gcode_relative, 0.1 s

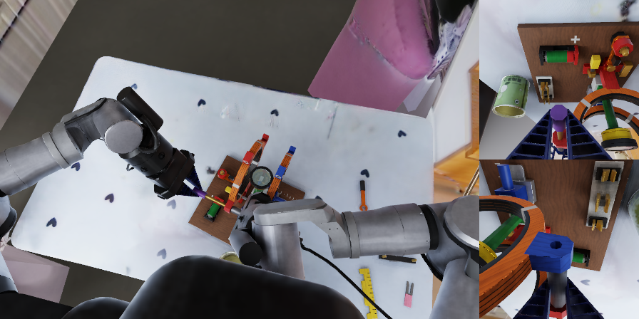R 294 17 158, 30 20 -93, -94 23 -25, 17. L 324 141 157, -11 -46 -88, 97 -24 0, 16. Camera 140 -12 915, 36 8 -93, 23 -97 0

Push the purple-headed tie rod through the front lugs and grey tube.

T1 G91 G1 X-1.1 Y-1.1 Z-0.1 A0.0 B0.0 C0.0 S28.3
T2 G91 G1 X-0.8 Y-3.3 Z0.0 A0.0 B0.0 C0.0 S0.0
